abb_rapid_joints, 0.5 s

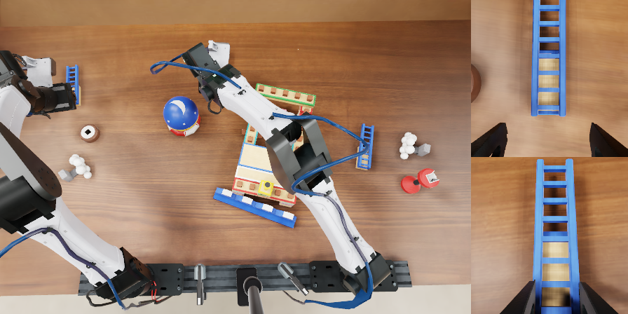R joints 36 153 131 -36 25 34, 547 61 26, 64 -6 -77, -9 -100 1, 31. L joints 30 124 91 -29 10 20, 463 487 65, 49 7 -87, 14 -99 0, 55. Camera 61 29 780, 30 -1 -95, -2 -100 0
T_ROB_R: MoveAbsJ [36.4,153.4,131.3,-35.7,25.0,33.9], vmax, fine, tool0;
T_ROB_R: g_MoveTo 30.7;
T_ROB_L: MoveAbsJ [30.5,124.0,91.3,-29.2,9.9,19.8], vmax, fine, tool0;
T_ROB_L: g_MoveTo 54.9;

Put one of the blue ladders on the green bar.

T_ROB_R: MoveAbsJ [36.4,151.5,135.5,-41.4,25.1,33.8], vmax, fine, tool0;
T_ROB_R: g_MoveTo 0.0;
T_ROB_L: g_MoveTo 55.5;
